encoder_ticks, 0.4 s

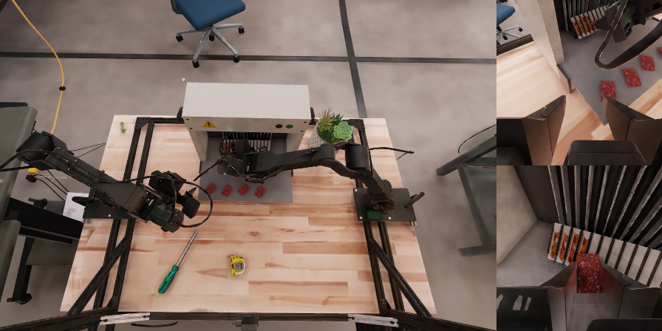R joints -5 129 96 -30 46 54, 171 39 107, 75 25 -62, 32 -95 0, 25. L joints -25 72 39 -44 -49 -72, 25 205 135, 62 -45 -64, -59 -80 -1, 42. Camera -257 7 932, 41 0 -91, 1 -100 1
1989,3511,3142,1705,2573,2664,25,1767,2863,2491,1550,1495,1225,42

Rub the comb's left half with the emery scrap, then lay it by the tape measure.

1989,3604,3301,1664,2557,2621,0,1767,2863,2491,1550,1495,1225,42
